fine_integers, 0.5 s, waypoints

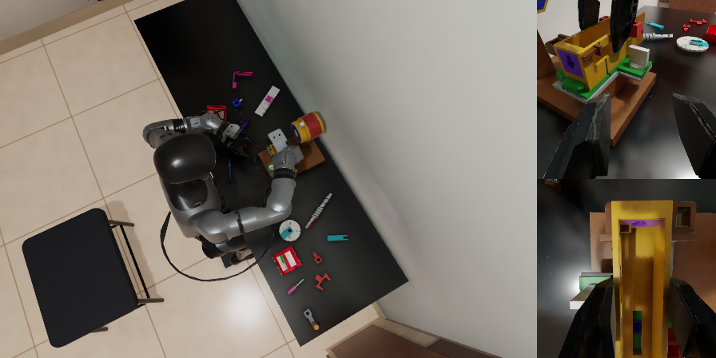R 307 36 105, -1 38 -93, 100 4 0, 35. L 220 102 103, 51 -83 -24, -85 -52 0, 45. Camera 87 -322 1257, 12 25 -96, 90 -44 0
30665,3604,10481,-19650,-20506,-3889,3495,21969,10204,10301,18246,-10254,14253,4546

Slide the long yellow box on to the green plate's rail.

30704,3328,10500,-19716,-20451,-3822,0,21985,10199,10327,18239,-10256,14257,4563
